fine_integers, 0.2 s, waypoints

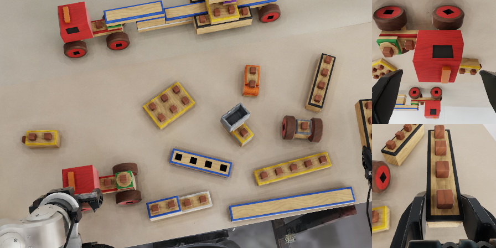R 263 -379 64, 87 -4 -50, -5 -100 1, 31. L 216 199 142, 39 -2 -92, -2 100 -3, 80. Camera 70 17 929, 31 -3 -95, -10 -100 0
26303,-37889,6393,26946,-556,15574,3129,21568,19945,14235,-337,27362,-351,7950

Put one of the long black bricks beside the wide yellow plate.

27033,-33143,9335,27347,758,15842,0,21560,19931,14236,-354,27362,-368,7958
